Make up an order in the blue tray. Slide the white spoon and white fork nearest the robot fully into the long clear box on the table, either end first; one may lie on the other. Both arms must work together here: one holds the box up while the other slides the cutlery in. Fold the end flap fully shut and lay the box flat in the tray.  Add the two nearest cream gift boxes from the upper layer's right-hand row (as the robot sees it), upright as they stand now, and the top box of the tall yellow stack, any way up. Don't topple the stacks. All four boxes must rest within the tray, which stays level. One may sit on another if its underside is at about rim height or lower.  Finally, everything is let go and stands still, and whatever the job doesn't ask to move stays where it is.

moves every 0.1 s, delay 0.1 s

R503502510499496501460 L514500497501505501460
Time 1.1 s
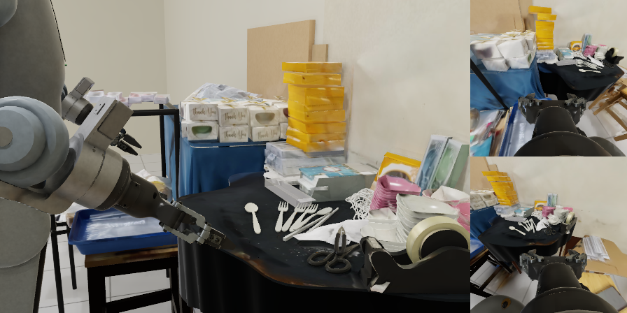C515 R496572397567557547558500418103e357527345 L435576550580559507511497401104e308539487

R505504520497491501460 L527499495502511503460
R507504525496489501460e536498468 L534497494503514503469e506506568
R507504525497489502460e540495466 L534499495503513503488e509502569
R506505525497489502466 L532501495502512504500
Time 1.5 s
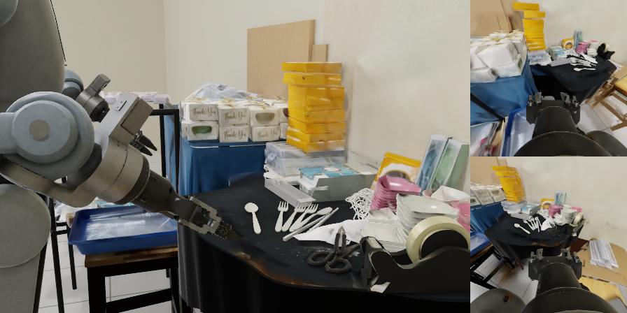C515 R498573406558561553569498427049e369527336 L448576548577563495494501400063e310539510

R507505524496489502479 L533499495502512504500
R508505524496489501492e547494473 L531502495503513504500
R508504524497489501500e549489473 L531502495503513504500
R506506523497489502500 L532500496503513504500e535472568
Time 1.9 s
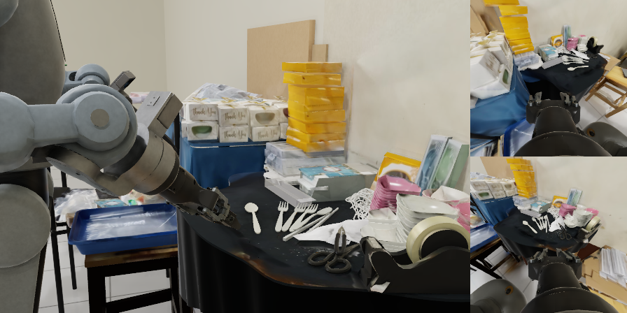C515 R501574415550565558578496438028e385525326 L460575545573566485477502403063e316532538

R507505523496490502500 L532500498504513504500
R508505524496490502500e556484482 L533500498503512503500
R508504524497489501500e560475482 L534499498503512503500e548468549
R508505522496489501500 L534498498503512503500e550467544
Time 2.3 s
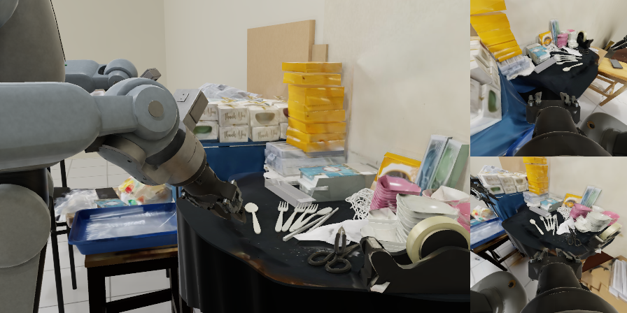C515 R503576427537569562588496453028e410520319 L475575540564571472456504410063e336523562

R508505522496490502500 L533499502504512504500
R509504523496490501500e559474498 L534498499503512504500
R509505523496489501500e558474501 L537496500503512503500
R509505520496489501500 L536496498502512502500e553508508
